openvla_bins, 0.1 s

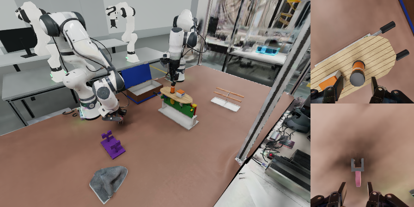R -268 89 1069, 2 41 91, -100 -1 3, 39. L 135 -166 1069, 1 81 58, -24 -57 79, 50. Camera 775, 0 -82 -58

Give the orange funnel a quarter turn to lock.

128 128 128 128 128 128 119 128 133 132 127 128 128 149
